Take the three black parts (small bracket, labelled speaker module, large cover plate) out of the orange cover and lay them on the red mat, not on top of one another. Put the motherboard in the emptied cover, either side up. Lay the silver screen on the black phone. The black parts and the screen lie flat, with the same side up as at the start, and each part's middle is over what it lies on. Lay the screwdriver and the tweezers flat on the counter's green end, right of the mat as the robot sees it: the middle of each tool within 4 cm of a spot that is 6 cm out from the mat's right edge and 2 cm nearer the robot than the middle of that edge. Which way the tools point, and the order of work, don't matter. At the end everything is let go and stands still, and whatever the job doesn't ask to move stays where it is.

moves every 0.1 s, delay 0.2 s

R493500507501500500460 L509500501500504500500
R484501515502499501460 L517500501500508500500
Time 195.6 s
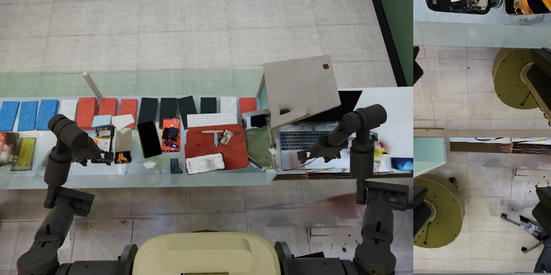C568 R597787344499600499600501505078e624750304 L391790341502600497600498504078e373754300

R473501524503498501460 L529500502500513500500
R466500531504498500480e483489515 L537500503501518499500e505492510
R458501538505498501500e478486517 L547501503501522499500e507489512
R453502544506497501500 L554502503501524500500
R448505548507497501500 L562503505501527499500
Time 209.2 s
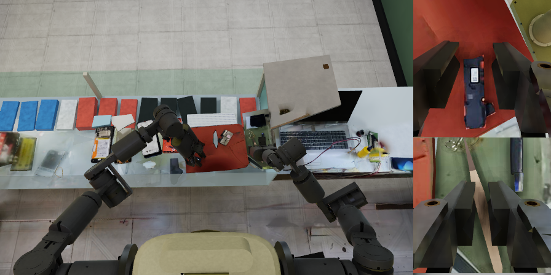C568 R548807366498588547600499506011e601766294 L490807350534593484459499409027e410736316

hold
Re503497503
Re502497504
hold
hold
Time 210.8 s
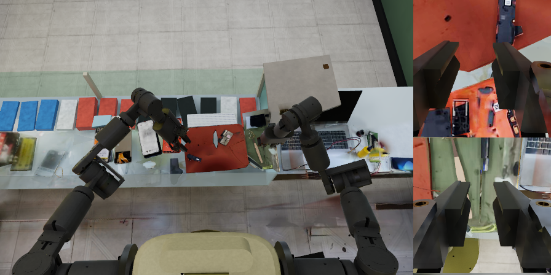C568 R556787361500599513600499509019e597746313 L473802366538591486468499405027e403729319

R504499497495500500500 L493505508
L500504501
L501503500
hold
hold
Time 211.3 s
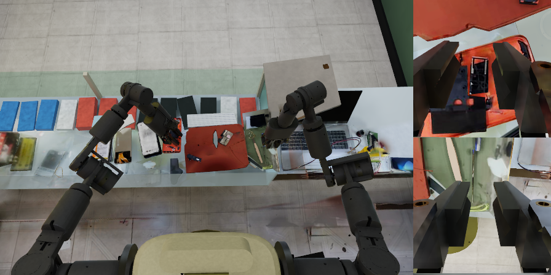C568 R558785360500600500600500510019e596739317 L466804373540591487471499404027e402725321

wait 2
L500503498
L501506497500502500500
L501508497
L501509498
L500506499
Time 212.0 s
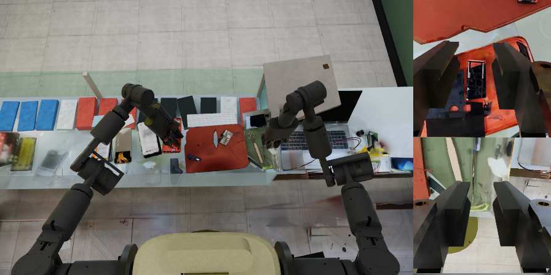C568 R558785360500600500600500510019e596739317 L467806372540591486469499405027e403725320

L500503500
L500502500500501500480
L500500500500501500480
L500499500500500500488
L500501500500500500492
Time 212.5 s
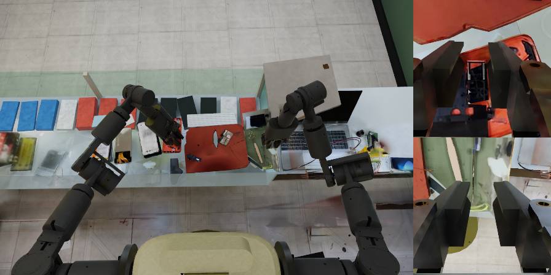C568 R558785360500600500600500510019e596739317 L467808372540591486468500405018e404726320

L500501500500500500492
L499500500500500500492
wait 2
L501493500
L501486500500499500490
L513484510500489500490
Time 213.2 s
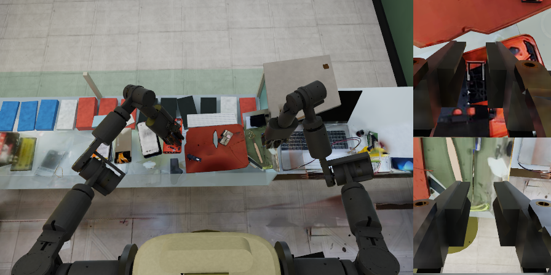C568 R558785360500600500600500510019e596739317 L468807372540591486467500405016e404726320

L526485519500479499490
L536492525500473499490
L541500529500469499490
L533506522501477499490
L521512513501486499490
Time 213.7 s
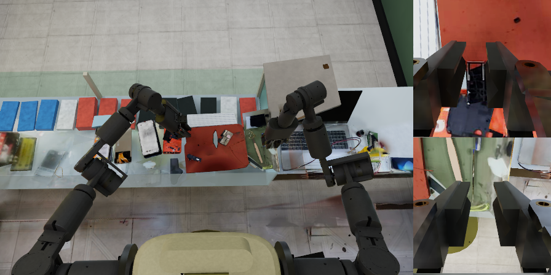C568 R558785360500600500600500510019e596739317 L477801380543590498497499400016e406726320

L510512506500493500490
L502510501
L501504500500500500514
L500500500500500500511e495496503
L500500500500500500509e495496503
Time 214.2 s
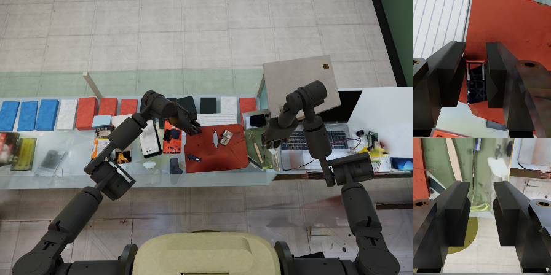C568 R558785360500600500600500510019e596739317 L487806386543590509523499403016e413728319

hold
hold
hold
hold
hold
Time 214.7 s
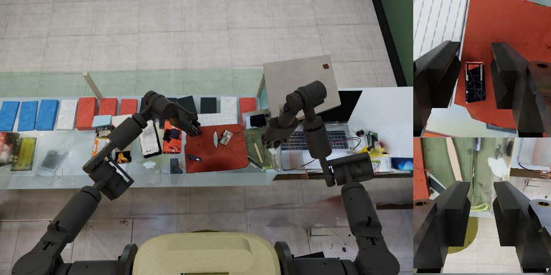C568 R558785360500600500600500510019e596739317 L487807386543590509522499403025e412727319

L500494500500500500540
L500490500500500500540
L489488498500504503533
L478486496501507507514
L465491495501510510505
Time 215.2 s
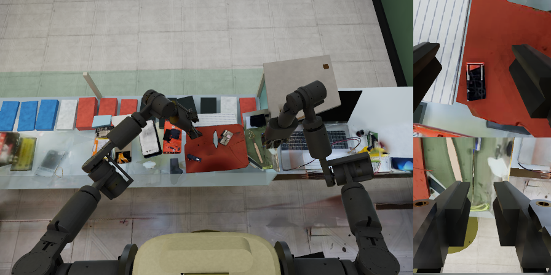C568 R558785360500600500600500510019e596739317 L487805386543590509523499403055e412726319

L455498492500513513500
L456502492499512513500
L459504493499512512500
L472508496499508508500
L486512498499504504500
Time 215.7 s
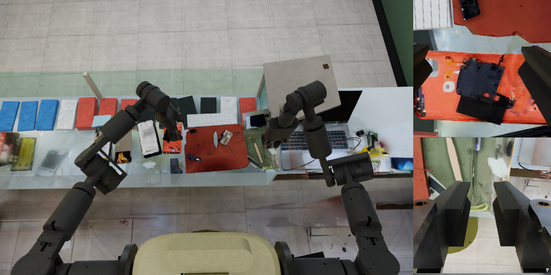C568 R558785360500600500600500510019e596739317 L467802382523597501500501400068e408720322

L495510499
L499507500
L500504500
Le502505498
Le502505498
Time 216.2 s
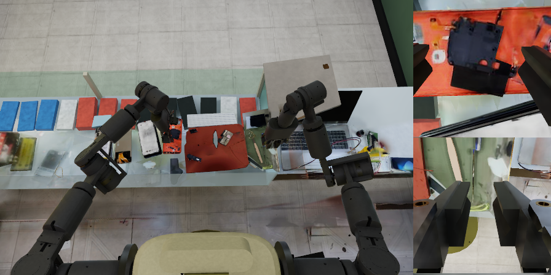C568 R558785360500600500600500510019e596739317 L460806381517598499495499400068e409719322

hold
hold
hold
hold
hold
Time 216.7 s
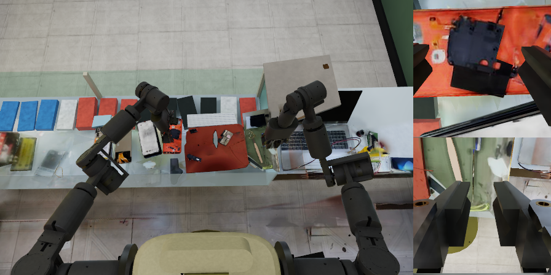C568 R558785360500600500600500510019e596739317 L460807381517599499495500400068e409720321

L501501499
L501503497500502501500
L501506497
L502508497500501500500
L501508498
L500507499
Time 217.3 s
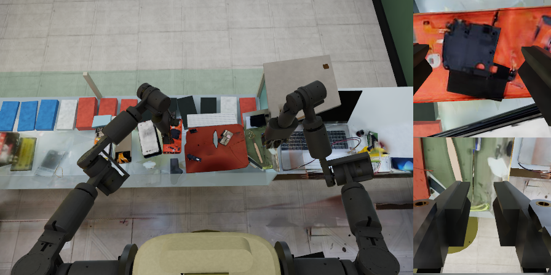C568 R558785360500600500600500510019e596739317 L460808380517599498493500400068e410721321

L500504500
L500503500
L500501500500501500480
L500500500500501500480
L501499500500500500485
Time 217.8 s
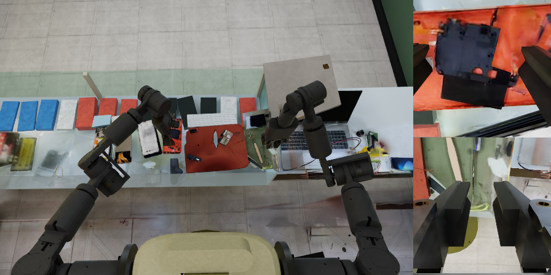C568 R558785360500600500600500510019e596739317 L460811380517599498492500400065e410723321

L500501500500500500490
L500501500500500500490
L500500499500500500490
L500495499
L500490499
L509485496
